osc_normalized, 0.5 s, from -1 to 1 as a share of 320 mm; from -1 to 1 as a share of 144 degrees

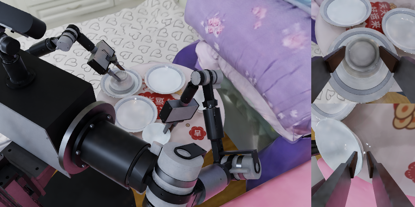R 346 -249 50, -32 21 -93, 79 -49 -38, 17. L 489 99 82, 22 -61 -76, -94 -34 1, 61. Camera -252 -548 1059, 54 32 -78, 52 -85 0

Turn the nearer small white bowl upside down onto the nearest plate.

[-0.004, 0.003, -0.014, 0.000, -0.001, 0.000, 1.00, 0.000, 0.001, -0.001, 0.001, -0.002, -0.002, -1.00]
